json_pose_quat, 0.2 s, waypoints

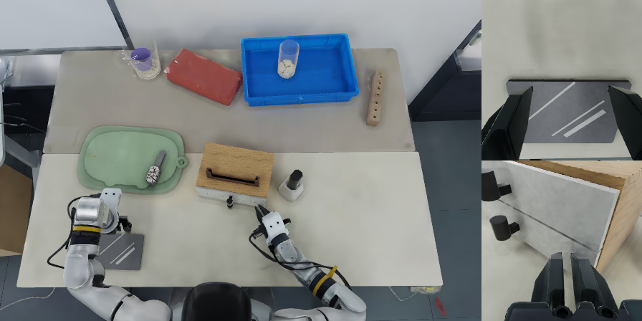R 305 -84 39, 83 49 -27, 51 -86 1, 6. L 249 309 42, 0 0 -100, -2 -100 0, 59. Camera 56 -44 1085, 35 1 -94, 1 -100 -1
{"right": {"position": [0.305, -0.084, 0.039], "rotation": [0.157, -0.768, -0.211, -0.584], "gripper": 0.006}, "left": {"position": [0.249, 0.309, 0.042], "rotation": [0.000, 1.000, -0.009, 0.001], "gripper": 0.059}}

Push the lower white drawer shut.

{"right": {"position": [0.291, -0.086, 0.046], "rotation": [0.155, -0.765, -0.208, -0.589], "gripper": 0.005}, "left": {"position": [0.250, 0.308, 0.022], "rotation": [0.000, 1.000, -0.010, 0.001], "gripper": 0.060}}
